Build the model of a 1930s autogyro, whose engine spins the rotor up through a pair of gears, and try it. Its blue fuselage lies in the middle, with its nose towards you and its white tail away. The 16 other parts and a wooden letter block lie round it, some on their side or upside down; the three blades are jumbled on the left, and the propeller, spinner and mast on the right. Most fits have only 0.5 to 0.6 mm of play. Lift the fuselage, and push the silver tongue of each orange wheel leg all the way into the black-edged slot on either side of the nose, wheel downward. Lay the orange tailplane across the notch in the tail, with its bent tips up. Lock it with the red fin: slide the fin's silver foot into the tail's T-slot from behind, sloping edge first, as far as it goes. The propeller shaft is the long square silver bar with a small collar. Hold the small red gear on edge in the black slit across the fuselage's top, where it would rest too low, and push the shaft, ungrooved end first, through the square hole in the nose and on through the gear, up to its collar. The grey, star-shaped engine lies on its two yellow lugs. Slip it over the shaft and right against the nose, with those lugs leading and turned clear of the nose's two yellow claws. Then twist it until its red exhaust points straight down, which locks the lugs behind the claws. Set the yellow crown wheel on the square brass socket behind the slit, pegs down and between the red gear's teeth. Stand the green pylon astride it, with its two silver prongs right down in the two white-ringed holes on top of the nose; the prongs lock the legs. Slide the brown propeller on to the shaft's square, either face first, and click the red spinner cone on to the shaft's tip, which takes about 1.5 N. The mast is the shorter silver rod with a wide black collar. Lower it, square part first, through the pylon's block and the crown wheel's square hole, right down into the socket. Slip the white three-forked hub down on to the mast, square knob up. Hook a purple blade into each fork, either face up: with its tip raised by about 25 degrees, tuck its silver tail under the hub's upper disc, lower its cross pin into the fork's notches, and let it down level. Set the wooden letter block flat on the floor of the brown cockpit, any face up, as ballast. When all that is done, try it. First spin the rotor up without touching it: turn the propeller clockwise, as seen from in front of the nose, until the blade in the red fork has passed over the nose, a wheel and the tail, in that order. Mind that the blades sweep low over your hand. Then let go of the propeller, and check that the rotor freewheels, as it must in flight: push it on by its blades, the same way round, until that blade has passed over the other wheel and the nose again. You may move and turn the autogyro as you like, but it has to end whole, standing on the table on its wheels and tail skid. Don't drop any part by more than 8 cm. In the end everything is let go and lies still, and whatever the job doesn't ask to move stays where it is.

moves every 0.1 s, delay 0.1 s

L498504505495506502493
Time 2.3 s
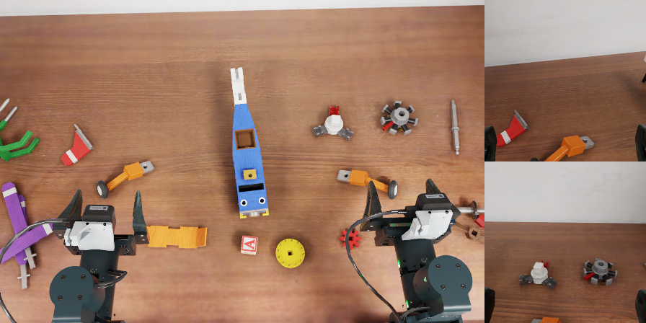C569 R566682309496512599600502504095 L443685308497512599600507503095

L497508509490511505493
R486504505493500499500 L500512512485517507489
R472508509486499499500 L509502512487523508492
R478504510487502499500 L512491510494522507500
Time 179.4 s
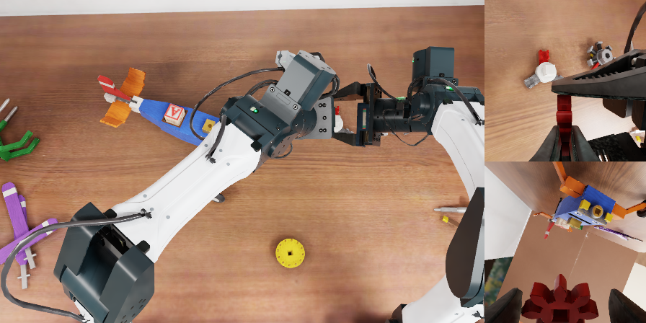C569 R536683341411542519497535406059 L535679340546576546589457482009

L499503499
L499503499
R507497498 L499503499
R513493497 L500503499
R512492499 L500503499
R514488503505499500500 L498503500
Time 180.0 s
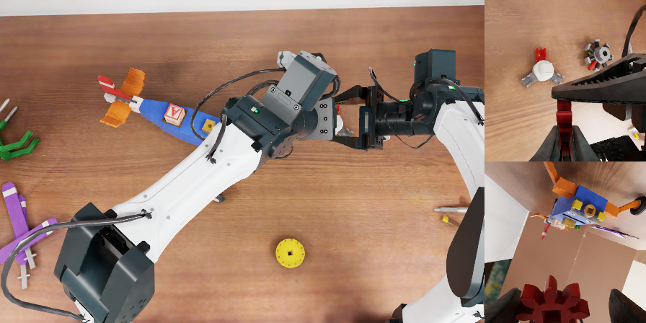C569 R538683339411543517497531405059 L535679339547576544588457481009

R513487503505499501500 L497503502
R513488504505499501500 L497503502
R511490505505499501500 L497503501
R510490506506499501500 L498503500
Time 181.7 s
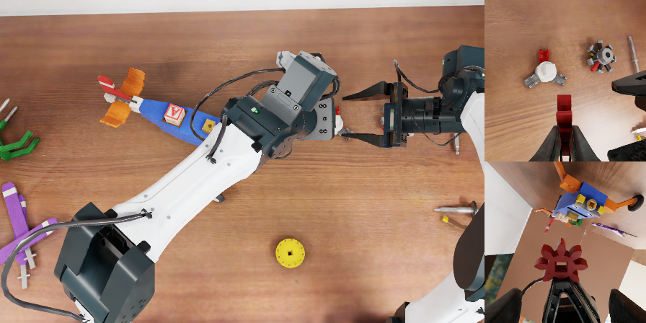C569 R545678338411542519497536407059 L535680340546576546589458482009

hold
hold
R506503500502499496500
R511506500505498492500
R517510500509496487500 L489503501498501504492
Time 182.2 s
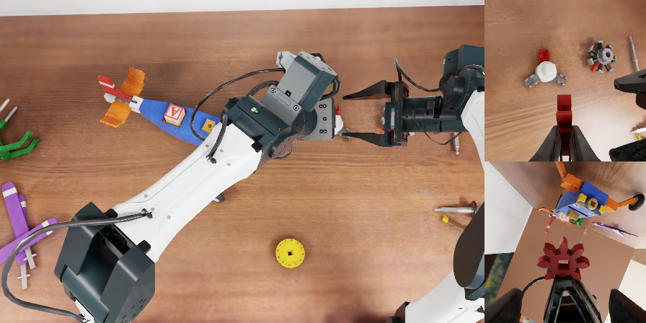C569 R546678339411542519498536407059 L535680340546577545589458482009

R519514499511495484500 L477505502496503508492
R522516499512494481494 L467504505495506512492
R524518498512494479494 L465498508496508512492
R520515498511495482500 L477490509500509508492
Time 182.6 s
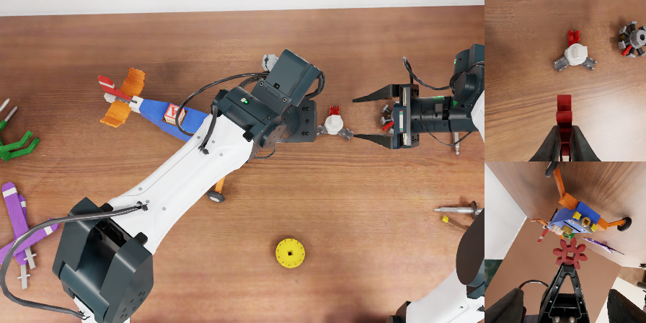C569 R552681339417552520508546412054 L522686339534587535594470485009

R521515497511495482500 L477489509501510508492
R522514496511495481500 L473492507499510510492
R519512496510495482500 L476493507499509508492
R521512495511495481494 L474493510499509509492
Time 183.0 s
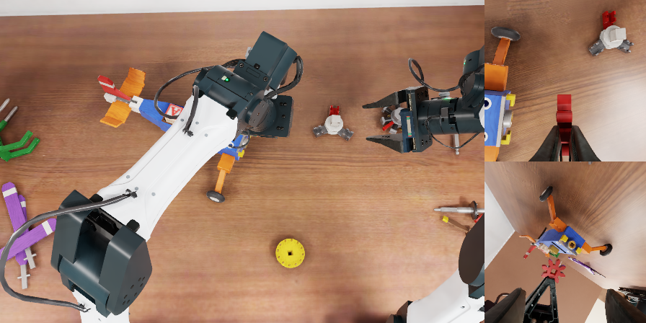C569 R558685339424561522519552417054 L511687340525593528596480480009

R522512494512494480494 L471494509499510511492
R520510493511495482500 L476493510500509509492
R521510493511495481500 L472495511500509510492
R523511492512495479500 L467496510499509512492
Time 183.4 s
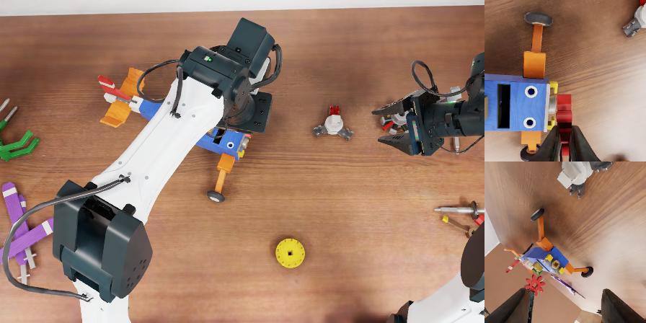C569 R563688339432569525531557424049 L501689340516597519596489474009

R520508492510496482500 L473495510500508510492
R522509492511495481494 L477498511501507509492
R525511493512495479494 L479501510501507508492
R528514492513494476494 L485508508502505506492
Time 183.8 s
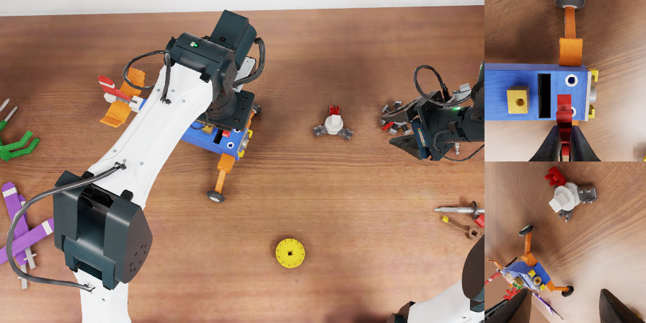C569 R568691339441575530541560432045 L492691341508599514595497468009

R530514491513494475500 L491513508503503504492
R530513491514494474495 L497510504502502503492
R531513491514494474500 L498505500
R530513491513494474495
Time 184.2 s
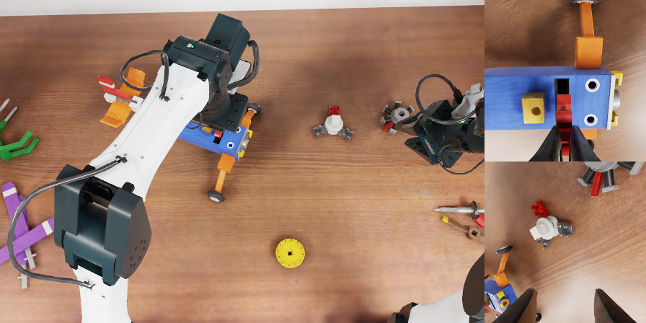C569 R577695338456580540558559444039 L489695343505599514594501466009

R531514491512494474500
R530514490512494474495
R530514490512494474500
R530513490512494474500
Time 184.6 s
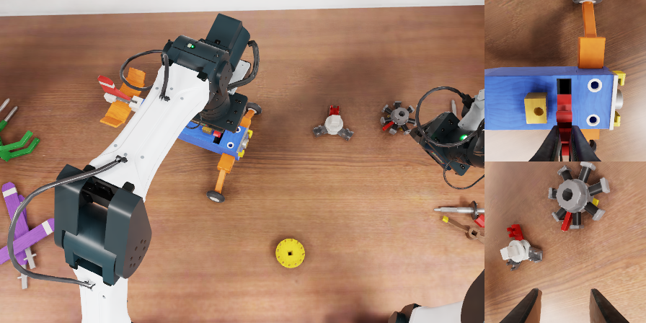C569 R586700338473581552576551459032 L489695343504599515594502466009

R529513490511494475500
R529513489511494475500
R528512489511494475500
R528512489511494475500
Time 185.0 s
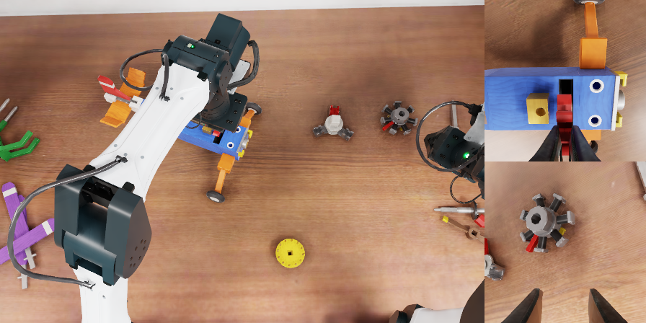C569 R595704337488576564588538471032 L489695343503599515594502466009

R527512490511494475500
R526513489511494476500
R525515489510495476500
R523518488509495478500
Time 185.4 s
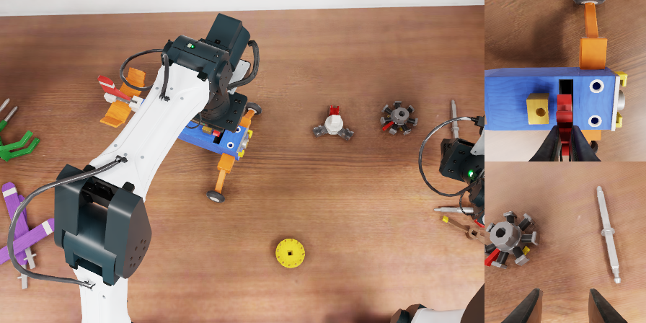C569 R604706337501566575596521481032 L489695343503599515594502466009

R518522488506495481500
R510521488502495487500
R504518494500496491500
R501514500500497494500
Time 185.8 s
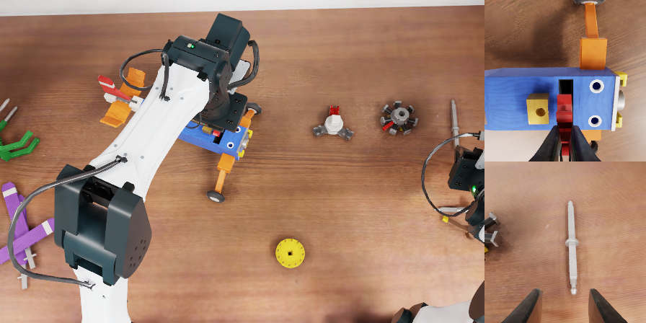C569 R611710336509557581599504486032 L489695343503599515594502466009

R500513502500499497500
R499512501500499498500
R500509502
R500508503500500498500
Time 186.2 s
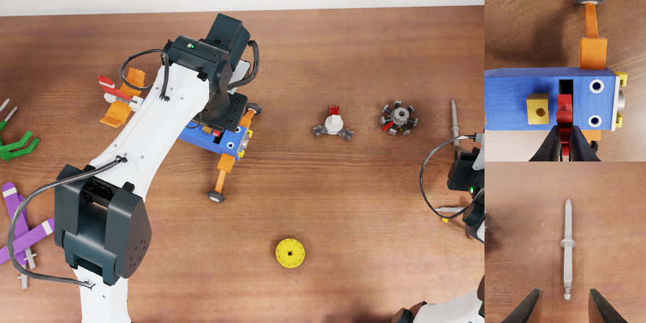C569 R612713338509556582599500489032 L489695343503599515594502466009

R501507505501500498500
R502504505501500497500
R501501503
R501498502
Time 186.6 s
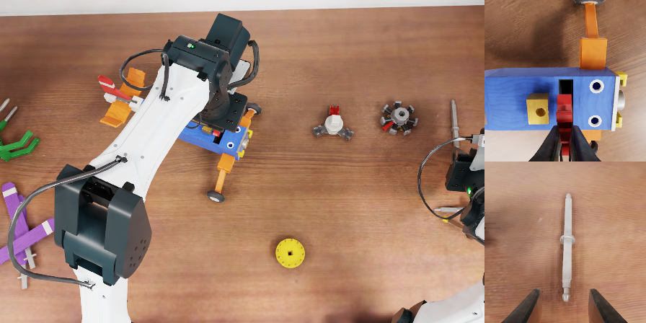C569 R612716338509556582599499490032 L489695343503599515594502466009

R502496503
R502496502
R501497502
R501498501
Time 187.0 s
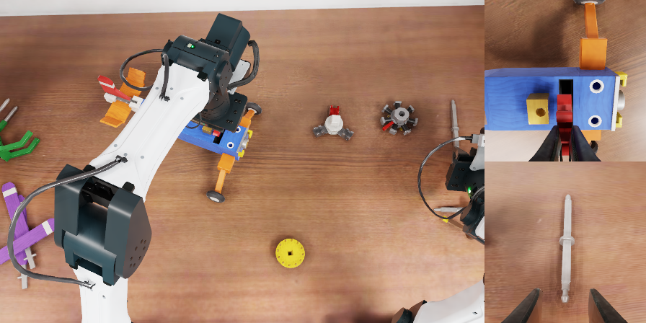C569 R613716339510556583599498490032 L489695343503599515594502466009

hold
hold
hold
hold
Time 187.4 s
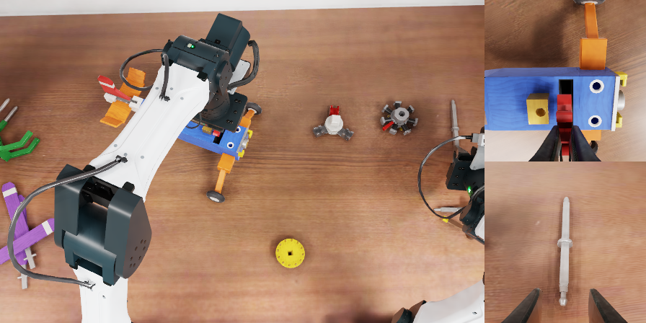C569 R613716339511556582599497489032 L489695343503599515594502466009

hold
R500505507500501502500 L500502500
R501510515500501503500 L500505499
R501511514500501503500 L500505499
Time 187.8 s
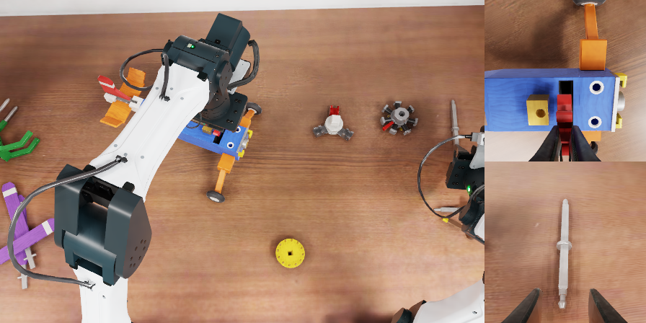C569 R613716341511555583599497489032 L489695344503599516594502466009

R503511514500502504500 L500505498
R503509514500502504500 L500503499
R503510515500501504500 L499504498500501500492
R502508509499501503500 L499502498
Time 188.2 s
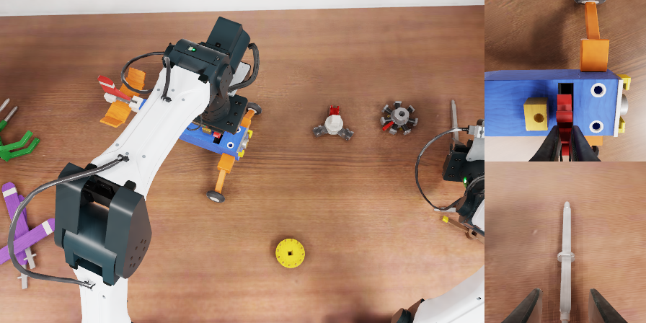C569 R613719345510555583599499489032 L489697343503599515594502465009

R502507508 L499503498
R502506508 L500502499
R502507508 L499502499
R502508507 L499503499
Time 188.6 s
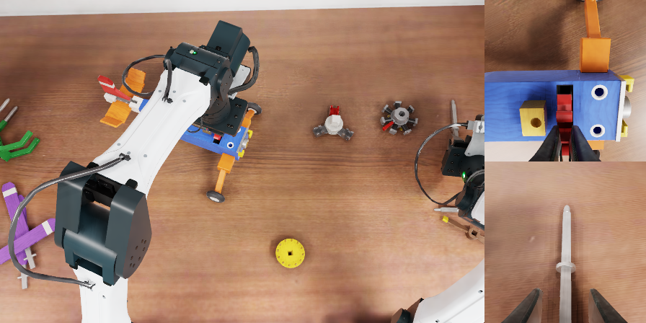C569 R614721348510556582599500489032 L489699343503599515594502465009

R502507508 L499504499
R501507509 L499505499
R501506506 L499503499
R501504504
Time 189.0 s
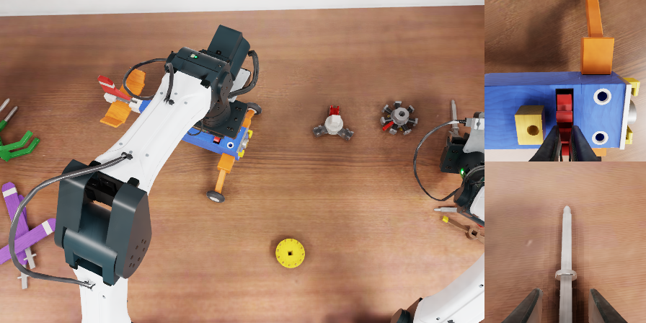C569 R614723350509556582599500489032 L489702343503599515594502465009

R502503502 L500497500
R502502502 L500497499
R501503501 L500497500
R501504501 L499497500
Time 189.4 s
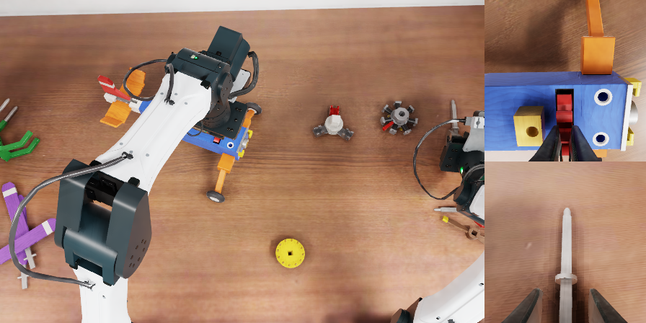C569 R614723350510556582599500488032 L489702343503599515594502465009

R500503500 L499497500
R501501500500501501468 L500497500
R500500500501500500468 L500497500
R500500500501500500490 L500497500
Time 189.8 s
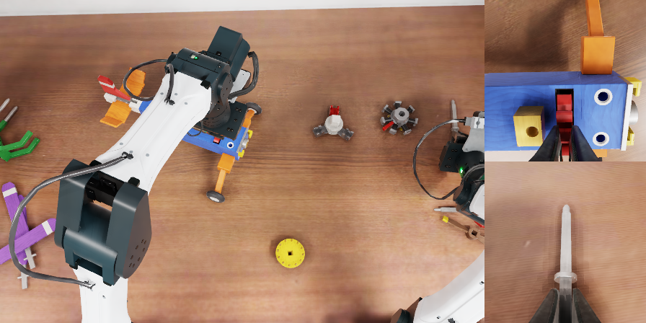C569 R614723351510556582599501488007 L489702343503599515594502465009

R500500500500500500494 L499497500
R500501499500500501494 L500497500
R500500499500500500494 L500497500
L500497500
L499498500
L500498500
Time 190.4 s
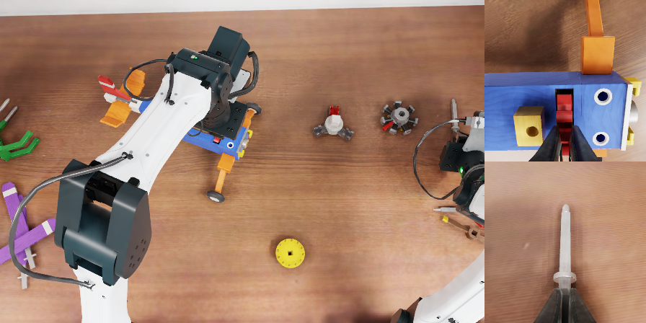C569 R614723351510556582599501487007 L489702343503599515594502465009

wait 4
L500501500
L500502500
R499494500 L500502499
R499488500 L500502499
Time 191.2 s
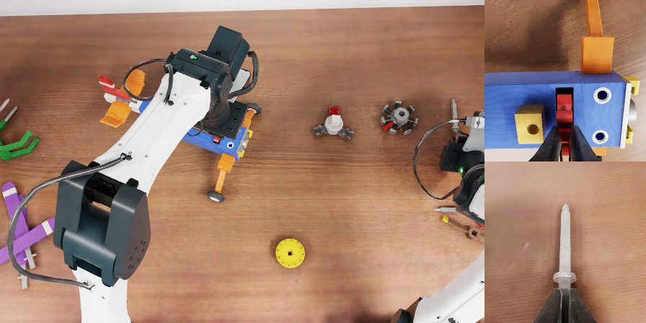C569 R614723351510556582599501487007 L489701343504599515594502465009

R498480499
R498472500501499499494
R487465498503493499494
R476462497504488498494
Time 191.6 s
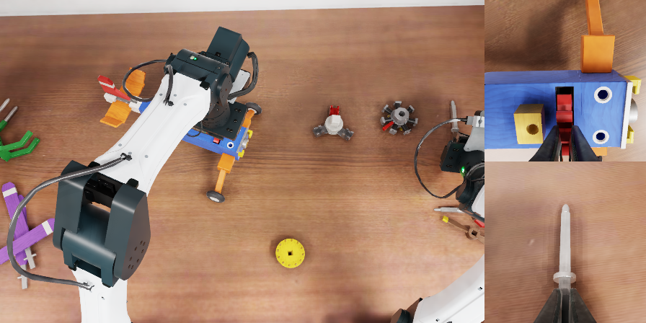C569 R613720349508559581599503488007 L489702343504599515594502465009

R468463495504484498494
R460469493504481499494 L501501501
R456472491504479499494 L500502501
R459476491503481499494 L500503501
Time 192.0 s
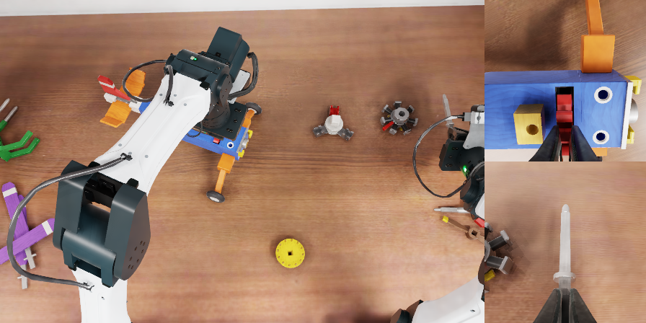C569 R606712347498557582600503500007 L489702343504599515594502465009

R458476490504480499494 L500503500
R456476490504479499494
R459479490504481499494
R458480490504480499494
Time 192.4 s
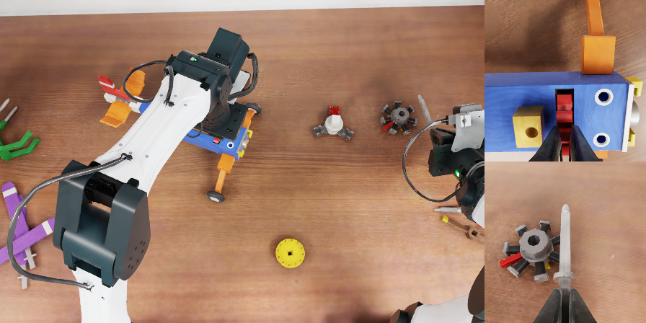C569 R592705344481556581598503521007 L489702343504599515594502465009

R456482487504479500494
R460484488504481500494
R458485488504480500494
R455486486504478500494
